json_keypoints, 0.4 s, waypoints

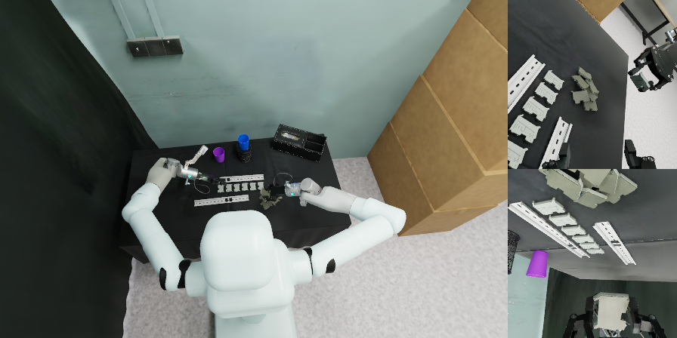R 395 -115 159, 30 70 -65, -94 34 -8, 35. L 481 94 161, -14 -89 -44, -69 -24 69, 60. Camera -177 -25 1336, 52 -3 -85, -10 -100 -2
{"right": {"points": [358.9, -199.0, 236.4, 421.3, -124.3, 160.9, 369.2, -105.7, 156.6]}, "left": {"points": [496.9, 200.5, 214.3, 453.2, 84.6, 188.8, 507.9, 103.4, 134.1]}}

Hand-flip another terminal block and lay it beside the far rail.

{"right": {"points": [366.3, -174.4, 241.3, 437.5, -80.8, 209.4, 398.8, -62.2, 206.6]}, "left": {"points": [460.6, 185.2, 246.3, 440.2, 60.9, 256.4, 468.9, 75.6, 183.9]}}
